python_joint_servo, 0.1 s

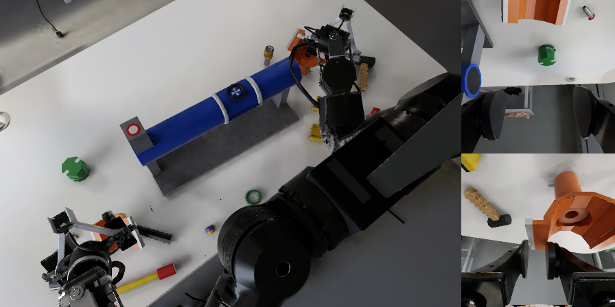R joints 21 1 26 93 -20 -33 -76, 330 -364 132, 31 -62 -72, 89 45 0, 23. L joints 54 -61 -47 116 -67 -2 43, 228 367 220, 70 -4 -71, 6 100 0, 71. Camera -6 206 852, 30 -21 -93, -58 -82 0
right.servo_j([0.361, 0.015, 0.460, 1.625, -0.356, -0.569, -1.320])
right.gripper.move(0.023)
left.servo_j([0.947, -1.058, -0.828, 2.028, -1.171, -0.031, 0.750])
left.gripper.move(0.071)

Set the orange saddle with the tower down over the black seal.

right.servo_j([0.384, 0.005, 0.478, 1.636, -0.387, -0.544, -1.318])
right.gripper.move(0.011)
left.gripper.move(0.070)
